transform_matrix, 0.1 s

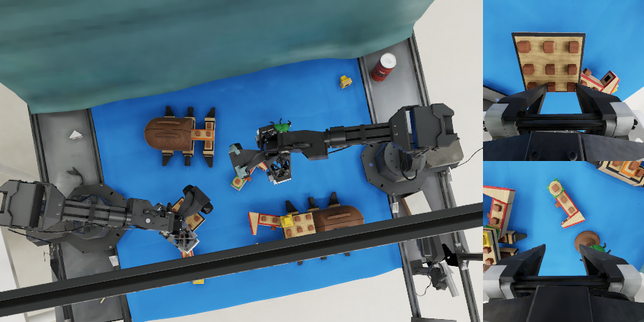R 49 -74 172, 4 8 -100, 99 12 5, 56. L -89 219 104, -3 2 -100, -81 -59 1, 45. Camera -193 47 1399, 20 -3 -98, -18 -98 0
right matrix: -0.128 0.991 0.036 0.049 0.989 0.124 0.084 -0.074 0.079 0.047 -0.996 0.172; gripper: 0.056
left matrix: 0.586 -0.810 -0.026 -0.089 -0.809 -0.587 0.019 0.219 -0.030 0.010 -0.999 0.104; gripper: 0.045

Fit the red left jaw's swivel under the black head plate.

right matrix: -0.466 0.884 0.030 0.059 0.884 0.463 0.063 -0.037 0.042 0.056 -0.998 0.135
left matrix: 0.593 -0.805 -0.031 -0.087 -0.805 -0.593 -0.001 0.218 -0.018 0.025 -1.000 0.107; gripper: 0.000
